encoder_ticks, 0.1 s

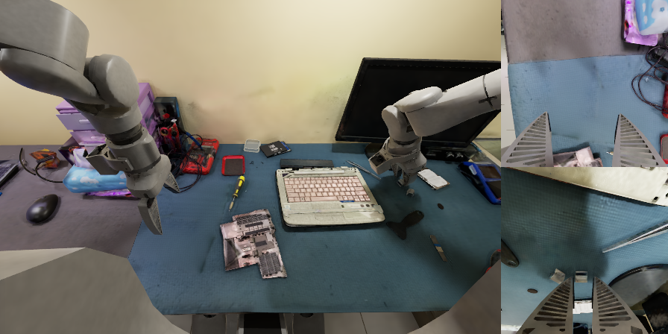R joints 45 -53 -155 -107 0 -41 54, 348 -510 28, 12 -50 -86, 97 24 0, 32. L joints -76 60 157 -146 132 -53 38, 171 245 116, 0 0 -100, 100 -9 0, 114. Base. Head 0 44. Camera -119 24 571, 70 0 -72, 0 -100 -1
2556,1440,287,836,2045,1577,2658,32,1184,2736,3838,385,3554,1447,2481,114,0,0,2048,2048,2553

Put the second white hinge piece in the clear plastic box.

2535,1433,298,841,2035,1572,2659,28,1184,2736,3838,385,3554,1447,2481,115,0,0,2048,2048,2552
